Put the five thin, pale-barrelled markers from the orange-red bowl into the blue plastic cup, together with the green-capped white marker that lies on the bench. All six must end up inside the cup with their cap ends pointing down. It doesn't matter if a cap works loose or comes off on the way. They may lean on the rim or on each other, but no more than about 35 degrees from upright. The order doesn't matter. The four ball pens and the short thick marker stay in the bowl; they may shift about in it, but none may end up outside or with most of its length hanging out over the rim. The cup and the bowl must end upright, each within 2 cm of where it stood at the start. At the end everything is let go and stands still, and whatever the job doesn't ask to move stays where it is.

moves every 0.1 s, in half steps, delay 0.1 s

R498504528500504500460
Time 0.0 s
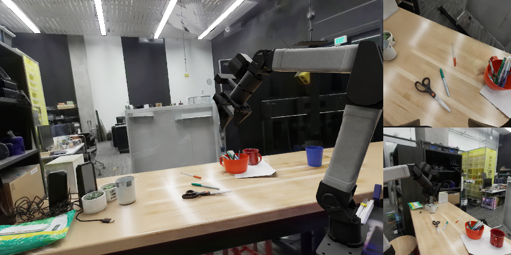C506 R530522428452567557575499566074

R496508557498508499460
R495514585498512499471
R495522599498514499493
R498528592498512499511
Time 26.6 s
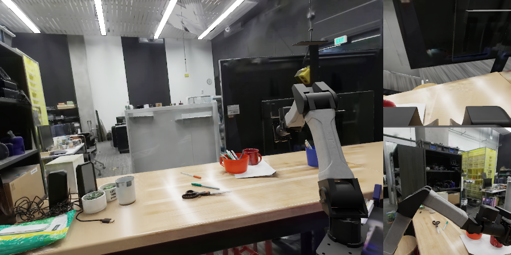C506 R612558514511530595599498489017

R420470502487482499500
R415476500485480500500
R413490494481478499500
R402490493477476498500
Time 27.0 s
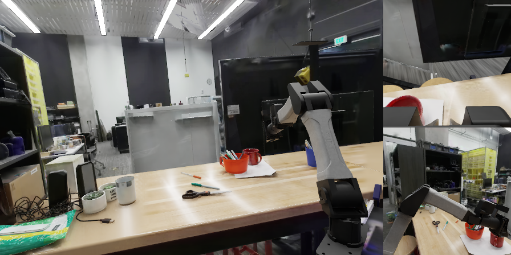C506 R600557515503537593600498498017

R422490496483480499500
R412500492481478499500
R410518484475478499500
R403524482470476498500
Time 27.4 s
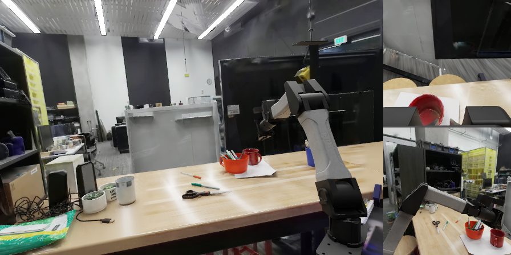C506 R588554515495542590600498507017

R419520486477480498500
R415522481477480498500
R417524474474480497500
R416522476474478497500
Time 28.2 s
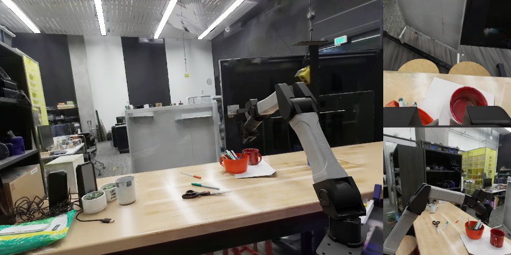C506 R566556512481558579597499524017

R459514481484488496500
R461512482487488498500
R462508484489488497500
R465506485489488499500
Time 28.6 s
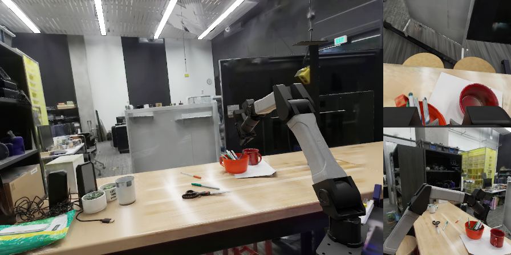C506 R562558510478562575596500528017

R465504487491490498500
R463504488491490498500
R468504489493490498500
R472504491493492498500
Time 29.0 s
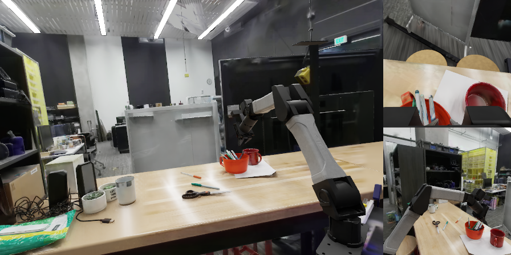C506 R560558509477564573595500530017

R481504491496494499500
R484502494496494499500
R484502494496494499500
R484502494496494499500
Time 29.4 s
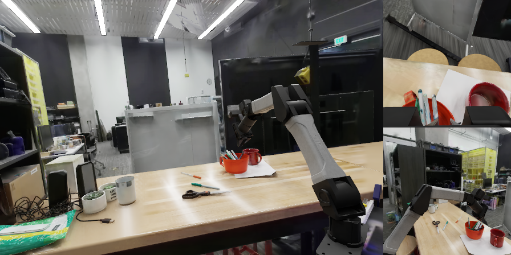C506 R558559508476565572595500531017

R486500496
R488500495
R493502496
hold
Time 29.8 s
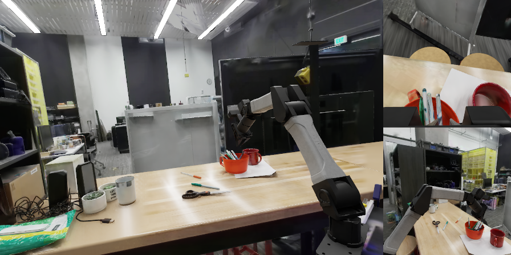C506 R557559507474566570594501534017

hold
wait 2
R498512507498498499500
R493526512493494496500
R489538518488490495500
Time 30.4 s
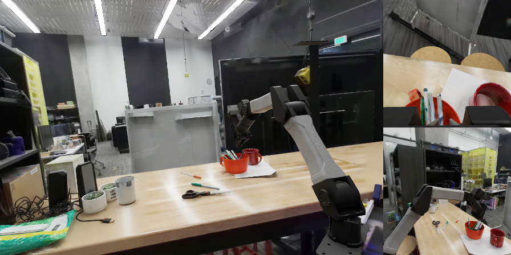C506 R556559508474567570594500534017

R487546514484488494500
R487544506481488493500
R487538499481490493500
R491532490486492496500
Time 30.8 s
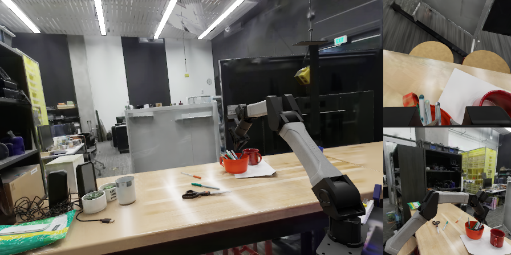C506 R555565512473571565592500538017

R494528485491494496500
R499528482493498498500
R500526485
R500514492
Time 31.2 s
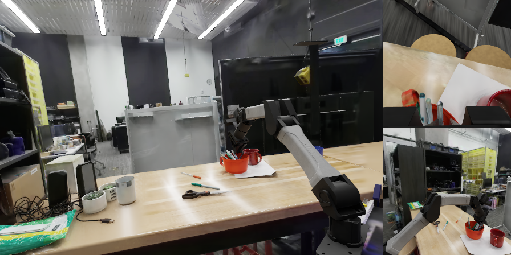C506 R554571511472575560591501541017

R500498500
R500488506509500502500
R500490506509500502500
R499488504509500502500
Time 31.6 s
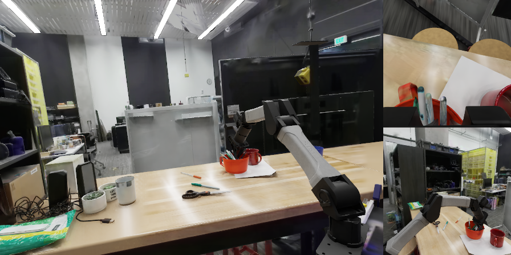C506 R554576510472577557591502541017

R500478506511500501500
R502476506511500501500
R502474501508502500500
R504474501506502500500
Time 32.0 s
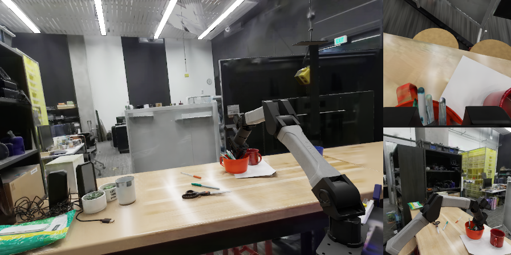C506 R553577510472576558591502542017

R504474501506502500500
R504474501506502500500
R504474501506502500500
R505476503
